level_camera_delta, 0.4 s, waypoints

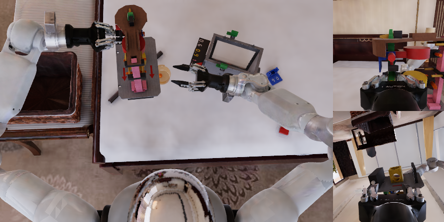R 40 922 434, -98 -15 13, -9 -23 -97, 62. L -95 769 484, 98 17 10, 11 -1 -99, 16. Camera 1278, 1 95 31, 100 -1 0

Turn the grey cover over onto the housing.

R488496504512490513499 L492470504501497500484
